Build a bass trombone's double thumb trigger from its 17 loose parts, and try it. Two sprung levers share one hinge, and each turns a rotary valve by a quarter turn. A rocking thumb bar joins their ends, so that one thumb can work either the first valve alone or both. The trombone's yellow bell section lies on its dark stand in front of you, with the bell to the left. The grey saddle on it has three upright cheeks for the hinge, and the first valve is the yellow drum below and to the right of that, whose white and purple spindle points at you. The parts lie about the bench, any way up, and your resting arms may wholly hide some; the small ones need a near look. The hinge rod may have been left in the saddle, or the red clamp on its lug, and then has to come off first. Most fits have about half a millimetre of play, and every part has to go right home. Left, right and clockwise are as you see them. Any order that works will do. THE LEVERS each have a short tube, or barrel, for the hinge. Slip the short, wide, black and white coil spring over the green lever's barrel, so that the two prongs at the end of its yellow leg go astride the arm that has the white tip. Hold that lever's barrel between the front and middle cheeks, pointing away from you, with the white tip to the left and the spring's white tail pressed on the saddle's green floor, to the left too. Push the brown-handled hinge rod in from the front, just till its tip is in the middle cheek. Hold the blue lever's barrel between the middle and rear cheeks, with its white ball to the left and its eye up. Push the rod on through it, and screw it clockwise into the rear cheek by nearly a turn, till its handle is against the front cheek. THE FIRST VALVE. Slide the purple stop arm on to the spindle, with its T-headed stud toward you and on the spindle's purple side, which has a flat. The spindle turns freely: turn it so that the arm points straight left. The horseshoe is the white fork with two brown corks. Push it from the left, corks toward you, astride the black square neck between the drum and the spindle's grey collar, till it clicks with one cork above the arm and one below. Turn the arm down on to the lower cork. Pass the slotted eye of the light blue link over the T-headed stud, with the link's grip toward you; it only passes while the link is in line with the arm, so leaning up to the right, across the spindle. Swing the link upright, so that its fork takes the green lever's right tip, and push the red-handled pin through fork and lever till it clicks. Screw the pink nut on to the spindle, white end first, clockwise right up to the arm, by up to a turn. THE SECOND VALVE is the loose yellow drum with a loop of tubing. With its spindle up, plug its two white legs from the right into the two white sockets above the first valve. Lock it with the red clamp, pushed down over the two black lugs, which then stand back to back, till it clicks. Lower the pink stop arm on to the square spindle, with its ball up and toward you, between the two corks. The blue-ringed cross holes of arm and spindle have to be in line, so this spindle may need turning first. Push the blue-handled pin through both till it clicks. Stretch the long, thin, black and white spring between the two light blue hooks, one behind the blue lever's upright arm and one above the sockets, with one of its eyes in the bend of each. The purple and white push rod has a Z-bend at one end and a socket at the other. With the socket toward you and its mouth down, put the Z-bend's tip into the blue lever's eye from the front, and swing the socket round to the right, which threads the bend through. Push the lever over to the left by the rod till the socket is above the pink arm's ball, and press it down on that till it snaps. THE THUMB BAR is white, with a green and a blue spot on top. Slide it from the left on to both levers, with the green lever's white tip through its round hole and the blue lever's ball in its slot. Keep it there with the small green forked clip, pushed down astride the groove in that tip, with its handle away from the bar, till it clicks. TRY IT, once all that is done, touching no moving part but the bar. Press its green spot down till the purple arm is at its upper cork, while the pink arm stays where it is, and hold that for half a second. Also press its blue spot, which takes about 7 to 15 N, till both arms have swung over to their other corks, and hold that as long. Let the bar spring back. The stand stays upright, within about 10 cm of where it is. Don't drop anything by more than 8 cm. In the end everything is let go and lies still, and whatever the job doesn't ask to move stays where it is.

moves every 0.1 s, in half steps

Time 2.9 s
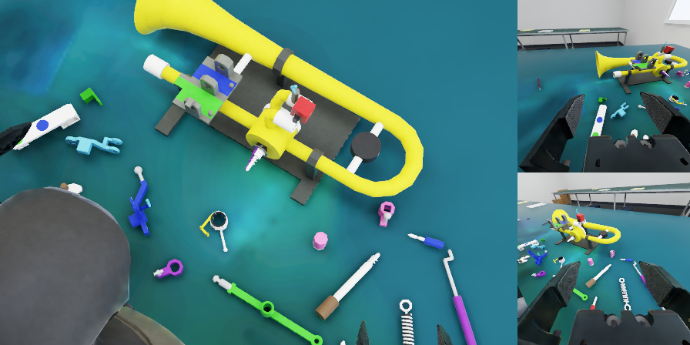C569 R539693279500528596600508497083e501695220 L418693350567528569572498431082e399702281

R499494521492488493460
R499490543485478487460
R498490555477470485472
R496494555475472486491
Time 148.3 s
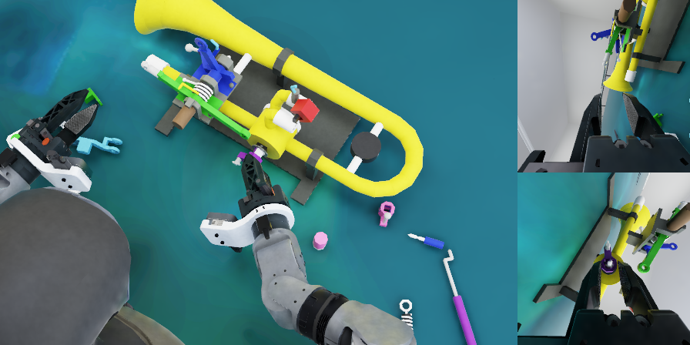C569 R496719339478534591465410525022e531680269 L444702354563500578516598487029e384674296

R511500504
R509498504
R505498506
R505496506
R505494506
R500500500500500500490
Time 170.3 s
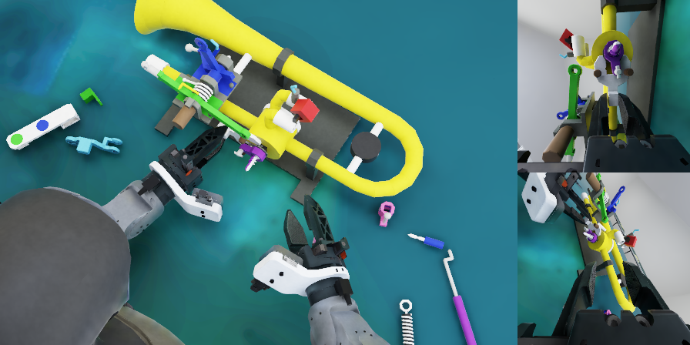C569 R511708320474514595553420527036e536669247 L489718350572500570499600501014e415704300

L513500496500508500490
L512500496500506500490
L512500496
L513500496
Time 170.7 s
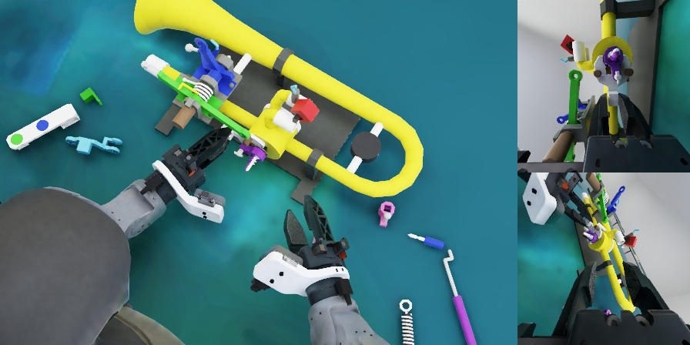C569 R511708320474514595553420527036e536669247 L490718349574500568499600501014e415704301

L514500493
L516500492
L515500490499504498490
L515500490
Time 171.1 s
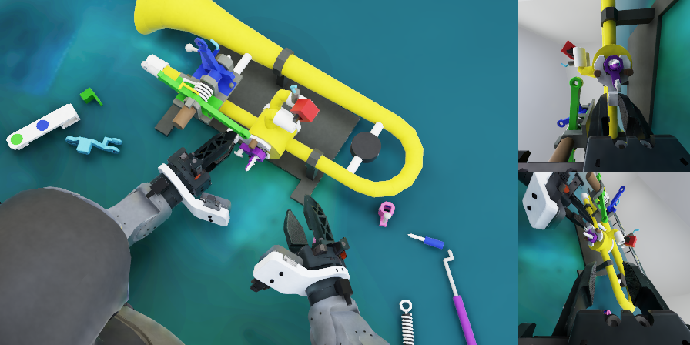C569 R511708320474514595553420527036e536669247 L492718348574500567499600501014e417704300

L516498487499506498490
L515496486499508498490
L518496482499510498490
L521496479498510496490
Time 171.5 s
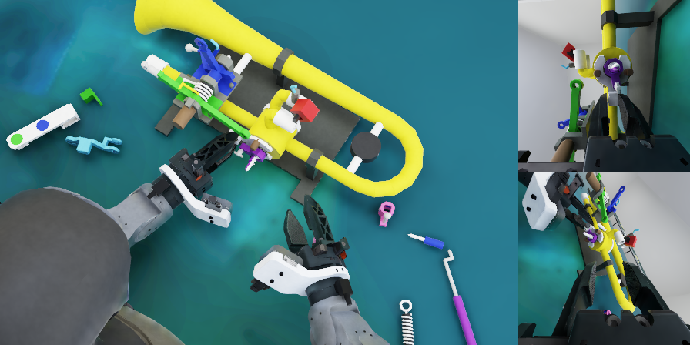C569 R511708320474514595553420527036e536669247 L493718348574500567499600501014e417704301

L521496480498510496490
L520494481498510496490
L518494482498508496490
L519494484498508496490
L519494484498508496490
L518494482498510496490
L518494482498510496490
L519494484498508496490
L513496487498506496490
L509498491499504498490
L504498496
L502500499500502500490
L501500497
L503500496500502500514
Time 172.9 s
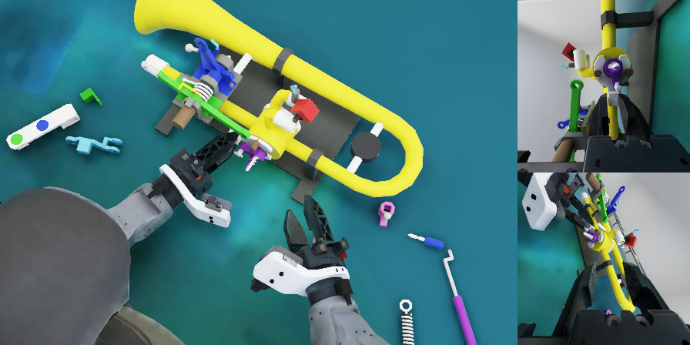C569 R511708320474514595553420527036e536669247 L493718348575500567499600501015e417704301

L504500496500502500509
L503500496500500500506
L495502507
L493502508
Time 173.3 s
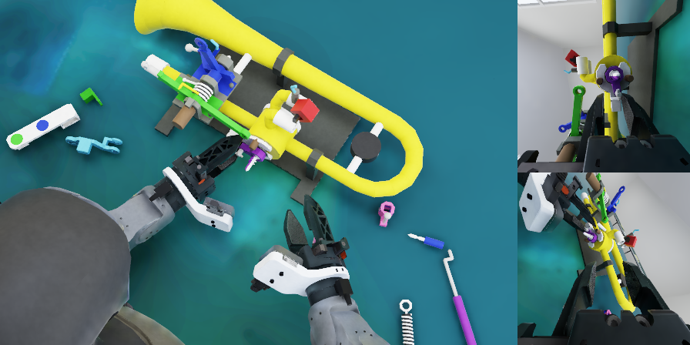C569 R511708320474514595553420527036e536669247 L494718346576499565499600501022e417705300

L494502505
L496502504
L496502504
L496502502
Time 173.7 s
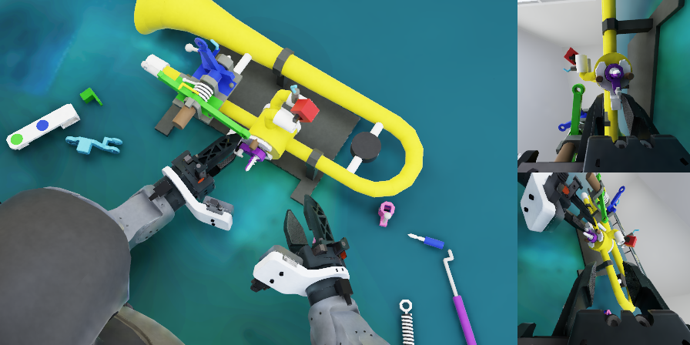C569 R511708320474514595553420527036e536669247 L494718347575500566499600501022e417705300

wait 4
L485502487497500499500
L469502473
L475502468486502489500
L488500472474502479500
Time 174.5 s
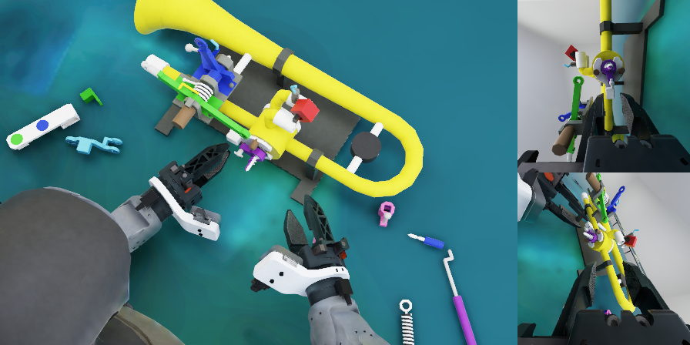C569 R511708320474514595553420527036e536669247 L489720343575502566501600496022e413705297

L501502479464500473500
L504502482461500471500
L505500484462500470500
L505500484462500468500
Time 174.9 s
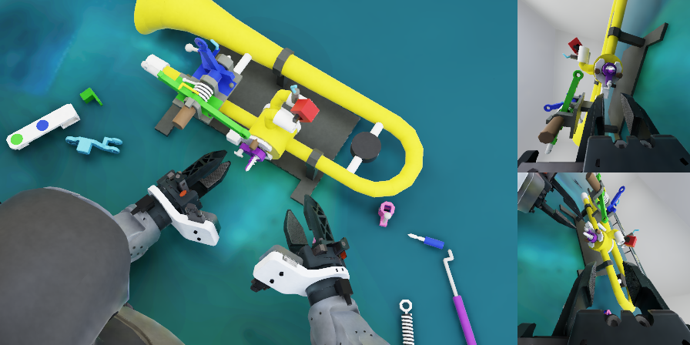C569 R511708320474514595553420527036e536669247 L489721341574504567515596476022e412706294

L505496484463500467478
L504492485463498467478
L503490487465498466492
L501486488466498463500
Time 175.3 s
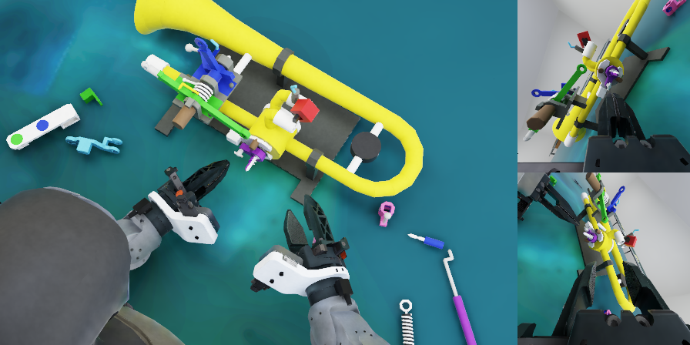C569 R511708320474514595553420527036e536669247 L489720339574505568536582455000e412707290

L500484491466496463500
L498482492465496462500
L498480496467494461500
L497480499469494460500
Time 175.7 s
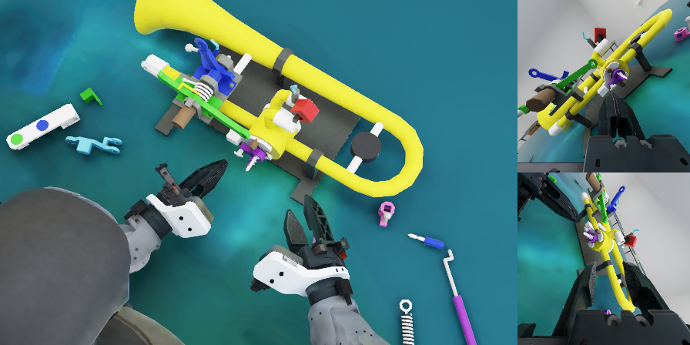C569 R511708320474514595553420527036e536669247 L488717338571503570554562443000e413708287

L507484505479496472500
L513490509490500485500
L515498508496502496500
L516500505
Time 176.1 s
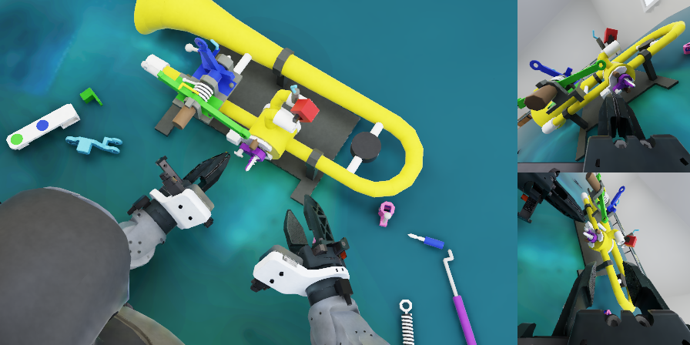C569 R511708320474514595553420527036e536669247 L489715341570501572560554441000e415708287

L516500505
L517500507496502497500
L514502506
L512502501
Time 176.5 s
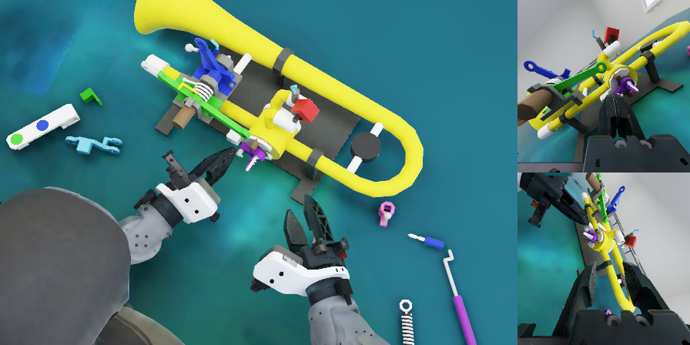C569 R511708320474514595553420527036e536669247 L491715343570501572560553441000e417708289

L507502496
L506498495
L506496495
L506496495
L506496495
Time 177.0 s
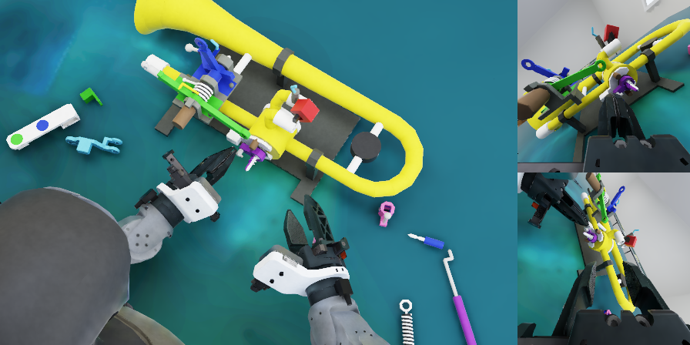C569 R511708320474514595553420527036e536669247 L491716343570502572560553440000e417708289

L506496495
L504496496
L503498496
hold
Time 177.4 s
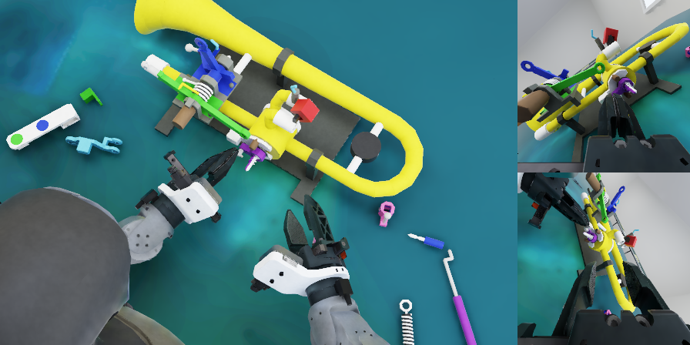C569 R511708320474514595553420527036e536669247 L492715342570501571560552440000e417708289

hold
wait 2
L504506504
L509510509501500497500
L508520507
